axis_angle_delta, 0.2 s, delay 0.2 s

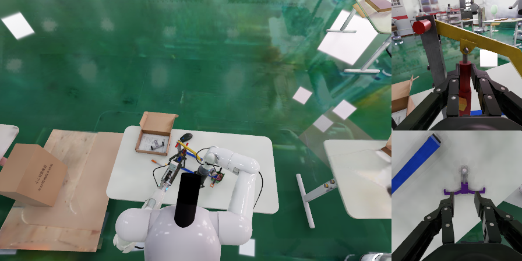R 323 -45 70, -10 19 -98, -90 -44 1, 32. L 507 42 215, 91 -42 2, -41 -90 -12, 18. Camera -116 -36 1495, 52 0 -85, 3 -100 1

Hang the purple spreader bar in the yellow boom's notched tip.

right position: -0.5 0.6 -1.2; rotation: -0.21 0.00 0.98 2.2; gripper: 3.2
left position: 0.0 0.0 0.0; rotation: 0.22 -0.97 -0.05 0.1; gripper: 0.8
